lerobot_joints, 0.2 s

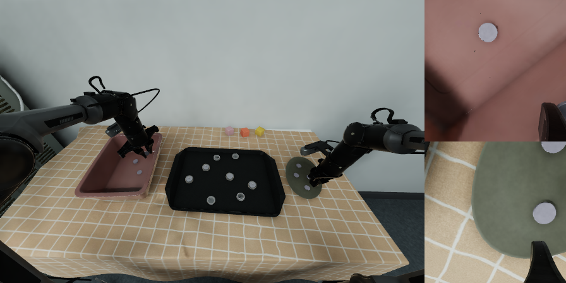R joints -13 96 -55 2 51 -34, 293 -358 67, 6 1 -100, 35 -94 1, 32. L joints -6 104 -80 2 61 -63, 387 250 120, 16 2 -99, 78 -61 11, 19. Camera -2 13 534, 73 -1 -68, -1 -100 0
{"right_j1.pos": -12.8, "right_j2.pos": 95.7, "right_j3.pos": -55.2, "right_j4.pos": 2.2, "right_j5.pos": 50.6, "right_j6.pos": -33.8, "right_grip.pos": 32, "left_j1.pos": -6.2, "left_j2.pos": 104.2, "left_j3.pos": -80.5, "left_j4.pos": 2.3, "left_j5.pos": 61.3, "left_j6.pos": -62.8, "left_grip.pos": 19}

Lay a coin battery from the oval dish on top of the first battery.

{"right_j1.pos": -12.8, "right_j2.pos": 95.7, "right_j3.pos": -55.2, "right_j4.pos": 2.2, "right_j5.pos": 50.6, "right_j6.pos": -33.8, "right_grip.pos": 31, "left_j1.pos": -12.8, "left_j2.pos": 105.7, "left_j3.pos": -83.3, "left_j4.pos": 4.2, "left_j5.pos": 60.9, "left_j6.pos": -59.5, "left_grip.pos": 13}
